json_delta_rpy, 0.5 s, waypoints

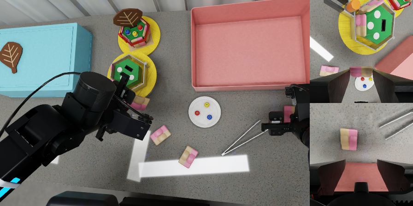R 374 -436 80, 37 1 -93, -5 100 -1, 59. L 395 -27 196, 32 -20 -92, 78 -50 38, 38. Camera 322 -210 726, 13 21 -97, 3 -98 -21

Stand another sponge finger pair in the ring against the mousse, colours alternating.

{"right": {"position": {"x": -10.7, "y": -31.7, "z": -40.4}, "rotation": {"roll": 0.8, "pitch": 1.6, "yaw": -5.2}}, "left": {"position": {"x": 46.5, "y": 4.8, "z": 30.5}, "rotation": {"roll": 43.1, "pitch": -8.9, "yaw": -21.9}, "grip": 0.00}}
